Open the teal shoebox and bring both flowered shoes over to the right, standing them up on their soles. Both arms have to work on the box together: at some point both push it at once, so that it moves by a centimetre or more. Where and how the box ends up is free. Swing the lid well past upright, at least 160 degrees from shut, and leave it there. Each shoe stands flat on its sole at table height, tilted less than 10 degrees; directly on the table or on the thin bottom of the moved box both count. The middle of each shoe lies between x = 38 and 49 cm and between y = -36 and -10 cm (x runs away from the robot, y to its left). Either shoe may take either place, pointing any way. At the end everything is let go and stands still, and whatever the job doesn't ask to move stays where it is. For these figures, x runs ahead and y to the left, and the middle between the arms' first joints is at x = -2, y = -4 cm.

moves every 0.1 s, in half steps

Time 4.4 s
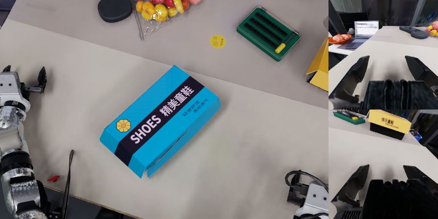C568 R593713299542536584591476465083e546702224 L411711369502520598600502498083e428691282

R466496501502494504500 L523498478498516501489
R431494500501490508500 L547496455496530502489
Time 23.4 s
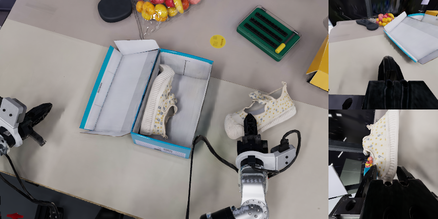C568 R552705330513538592520590460043e515695261 L433703339557534575580499440000e414690260

R491512506
R491510504
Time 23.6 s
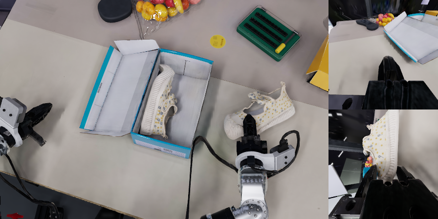C568 R551707330512537592520590461043e515695261 L433703339557534575580499440000e414690260

R493504503
R493502503
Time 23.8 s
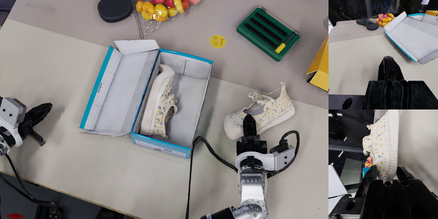C568 R551707330512537592520590461043e515695261 L433703339557534575580499440000e414690260

R493502503
R493502503
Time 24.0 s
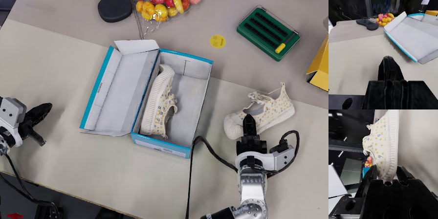C568 R551707330512537592520590461043e515695261 L433703339557534575580499440000e414690260

R493500503
R494500500
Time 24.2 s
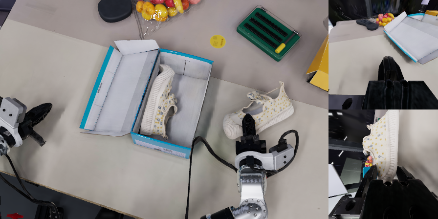C568 R551707331512537592521590461043e515695261 L433703339557534575580499440000e414690260

hold
hold
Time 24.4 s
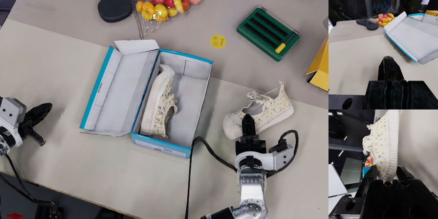C568 R551707331512537592521590461043e515696260 L433703339557534575580499440000e414690260

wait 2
R498500501500500500516
R498500501500500500516
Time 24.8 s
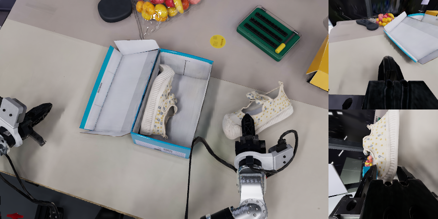C568 R551707331511537592521590462050e515696260 L433703339557534575580499440000e414690260

R500500500500500500513
hold
